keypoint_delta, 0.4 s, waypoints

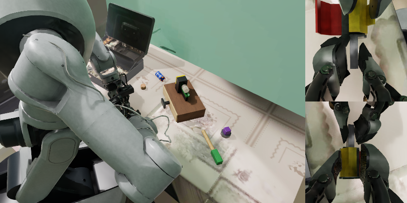R -114 792 643, -30 55 78, 81 -28 51, 24. L -132 826 684, 37 71 -60, -85 0 -53, 10. Camera 844, 0 74 67, 100 0 0

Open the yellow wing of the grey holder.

R485506491502498501494501497 L500500500509500506492500495
